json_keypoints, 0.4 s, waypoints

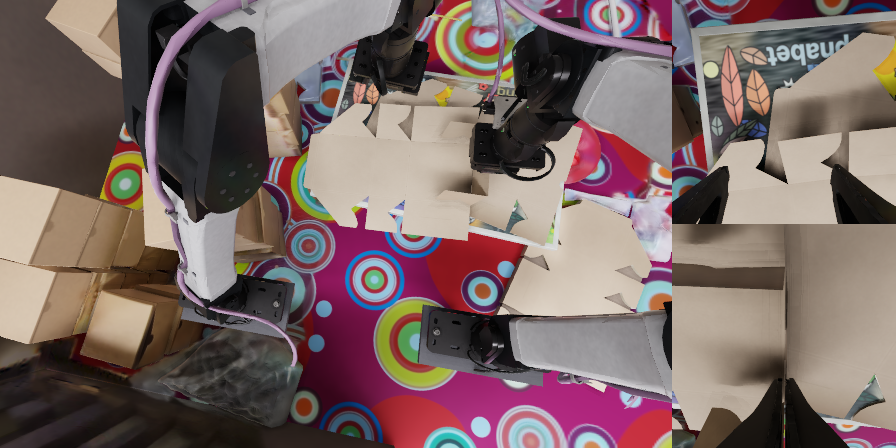R 299 -192 263, 4 1 -100, 2 -100 0, 2. L 426 1 300, 30 0 -95, -13 -99 -4, 63. Camera 62 2 756, 19 10 -98, 16 -98 -8
{"right": {"points": [294.5, -193.2, 382.8, 298.6, -181.7, 263.0, 299.0, -203.3, 262.9]}, "left": {"points": [390.3, 1.1, 414.4, 420.8, -40.0, 298.1, 431.2, 42.4, 301.4]}}

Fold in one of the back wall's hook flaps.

{"right": {"points": [231.3, -192.4, 380.6, 284.4, -181.3, 273.0, 284.8, -201.3, 273.1]}, "left": {"points": [405.3, 10.7, 432.5, 439.6, -30.2, 317.3, 438.8, 53.0, 317.6]}}
